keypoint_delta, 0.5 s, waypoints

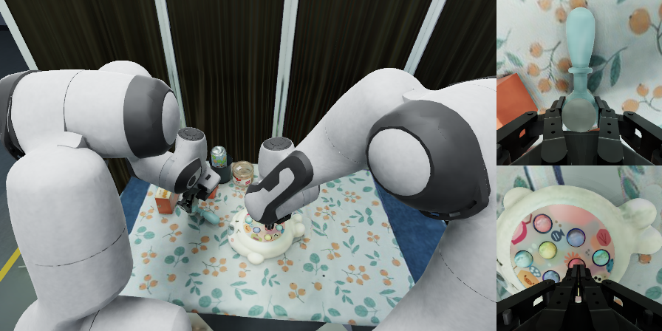R 77 748 534, 1 100 0, 96 -1 -27, 2. L -187 775 632, -12 99 7, -45 1 -90, 34. Camera 822, 1 68 73, 100 -1 0

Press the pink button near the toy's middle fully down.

R500515504503499499494499501 L513439506530499490493504432
